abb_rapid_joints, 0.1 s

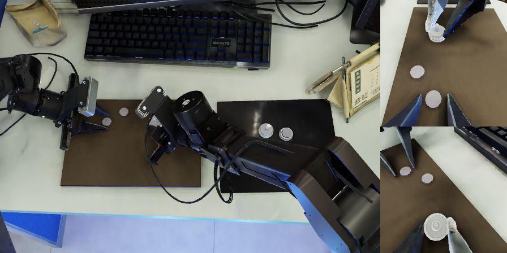R joints 43 124 73 13 -9 -9, 378 95 29, 44 65 -63, 83 -56 0, 29. L joints 7 128 83 -54 52 100, 384 218 23, 0 -80 -60, -100 -1 2, 32. Camera 23 -9 861, 38 4 -92, 3 -100 -3
T_ROB_R: MoveAbsJ [43.4,124.4,72.9,13.3,-8.6,-9.3], vmax, fine, tool0;
T_ROB_R: g_MoveTo 28.9;
T_ROB_L: MoveAbsJ [7.3,127.6,83.3,-54.1,52.0,100.5], vmax, fine, tool0;
T_ROB_L: g_MoveTo 32.0;

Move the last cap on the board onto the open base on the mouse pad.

T_ROB_R: MoveAbsJ [43.4,122.2,73.6,10.2,-8.4,-9.3], vmax, fine, tool0;
T_ROB_R: g_MoveTo 19.9;
T_ROB_L: MoveAbsJ [7.3,127.7,83.4,-54.1,51.3,100.4], vmax, fine, tool0;
T_ROB_L: g_MoveTo 32.4;
